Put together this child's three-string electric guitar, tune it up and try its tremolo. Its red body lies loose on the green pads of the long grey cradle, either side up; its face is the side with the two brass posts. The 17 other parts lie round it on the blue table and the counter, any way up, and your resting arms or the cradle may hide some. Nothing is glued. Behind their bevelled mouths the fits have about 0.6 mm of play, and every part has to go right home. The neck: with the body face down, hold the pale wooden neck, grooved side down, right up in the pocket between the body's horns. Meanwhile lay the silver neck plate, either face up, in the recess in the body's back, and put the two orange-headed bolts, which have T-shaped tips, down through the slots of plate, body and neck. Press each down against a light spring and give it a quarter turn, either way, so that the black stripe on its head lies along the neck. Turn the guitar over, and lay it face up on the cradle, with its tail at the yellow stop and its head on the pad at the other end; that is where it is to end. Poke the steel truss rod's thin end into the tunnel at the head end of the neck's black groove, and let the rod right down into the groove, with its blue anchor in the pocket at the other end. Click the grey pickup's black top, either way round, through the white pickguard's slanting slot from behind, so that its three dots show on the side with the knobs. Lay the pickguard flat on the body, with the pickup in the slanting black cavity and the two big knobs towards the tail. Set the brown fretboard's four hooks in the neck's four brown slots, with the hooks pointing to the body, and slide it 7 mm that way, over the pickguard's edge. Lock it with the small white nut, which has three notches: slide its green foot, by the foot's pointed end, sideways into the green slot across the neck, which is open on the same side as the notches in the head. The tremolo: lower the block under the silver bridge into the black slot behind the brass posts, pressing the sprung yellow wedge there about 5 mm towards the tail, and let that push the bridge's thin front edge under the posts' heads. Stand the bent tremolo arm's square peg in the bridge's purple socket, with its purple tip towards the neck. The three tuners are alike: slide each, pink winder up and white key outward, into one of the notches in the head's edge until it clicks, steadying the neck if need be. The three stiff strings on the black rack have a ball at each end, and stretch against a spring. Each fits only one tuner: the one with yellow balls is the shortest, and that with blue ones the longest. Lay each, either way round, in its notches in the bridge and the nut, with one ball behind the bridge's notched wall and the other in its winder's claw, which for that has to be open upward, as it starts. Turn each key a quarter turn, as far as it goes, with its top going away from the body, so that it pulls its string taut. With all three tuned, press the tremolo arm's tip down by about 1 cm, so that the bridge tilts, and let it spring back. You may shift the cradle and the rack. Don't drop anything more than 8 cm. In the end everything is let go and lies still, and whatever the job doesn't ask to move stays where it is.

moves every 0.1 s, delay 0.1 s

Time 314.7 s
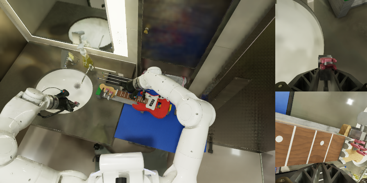C563 R480749376440579516420440494000e556651304 L411751354533590530580490440014e395637268

L525497507496496503490
L527496511495493504490
L535494514495494505490
L522497508497496504490
